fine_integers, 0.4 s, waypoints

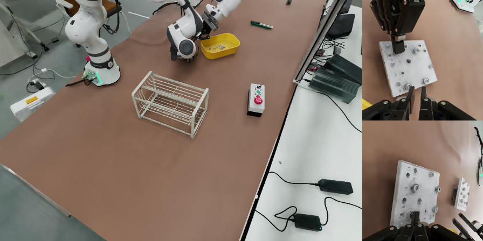R 339 -145 56, -33 69 -64, -28 58 77, 0. L 325 -50 92, -54 -44 -72, -83 12 54, 14. Camera 861 -1133 869, -30 51 -81, 87 50 -1
33883,-14476,5582,5996,-26177,-12247,0,32531,-4979,9236,16964,-16683,-1045,1402

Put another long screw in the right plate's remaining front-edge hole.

33867,-14567,5485,6195,-26189,-12187,22,37017,-1500,10086,22803,-11297,-4714,1412
